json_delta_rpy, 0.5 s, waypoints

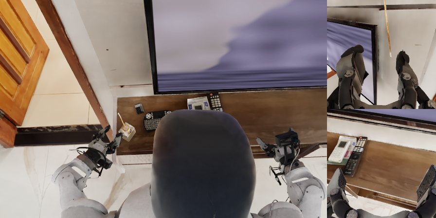R 360 -352 197, 93 25 -25, 27 -96 3, 120. L 369 252 170, 81 -55 -21, 56 83 0, 50. Camera -15 34 1248, 41 2 -91, 1 -100 -2

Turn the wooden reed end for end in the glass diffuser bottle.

{"left": {"position": {"x": 14.5, "y": 1.1, "z": -36.3}, "rotation": {"roll": -0.1, "pitch": -0.2, "yaw": -3.7}, "grip": 0.40}}
